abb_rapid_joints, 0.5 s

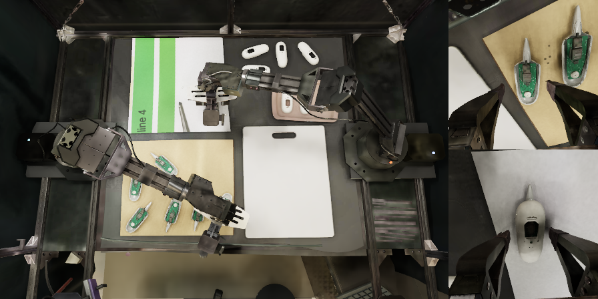R joints -18 45 -31 1 76 -107, 159 54 25, -1 0 -100, 0 100 0, 51. L joints -24 32 -10 1 68 85, -193 19 41, 0 -1 -100, 35 94 -1, 56. Camera -218 16 986, 22 0 -98, 0 -100 0
T_ROB_R: MoveAbsJ [-17.5,45.3,-30.7,1.1,75.6,-107.3], vmax, fine, tool0;
T_ROB_R: g_MoveTo 51.2;
T_ROB_L: MoveAbsJ [-24.2,31.9,-9.9,0.6,67.5,85.2], vmax, fine, tool0;
T_ROB_L: g_MoveTo 56.0;

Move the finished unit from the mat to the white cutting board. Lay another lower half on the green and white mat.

T_ROB_R: MoveAbsJ [-17.6,45.8,-30.4,1.1,74.7,-107.4], vmax, fine, tool0;
T_ROB_R: g_MoveTo 49.9;
T_ROB_L: MoveAbsJ [-24.0,33.2,-8.2,0.7,65.3,85.7], vmax, fine, tool0;
T_ROB_L: g_MoveTo 56.3;
